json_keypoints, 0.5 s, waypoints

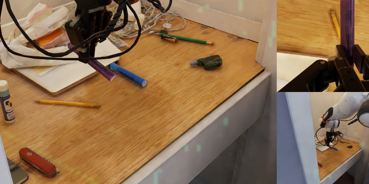R 680 235 121, 2 17 -98, -58 80 13, 17. Camera 7 457 504, 74 -37 -56, -45 -89 0
{"arm": {"points": [677.7, 214.6, 239.6, 690.6, 220.4, 119.0, 668.8, 250.4, 123.9]}}

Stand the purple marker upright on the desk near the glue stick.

{"arm": {"points": [618.4, 212.8, 245.4, 653.9, 266.0, 143.4, 638.7, 278.6, 146.6]}}
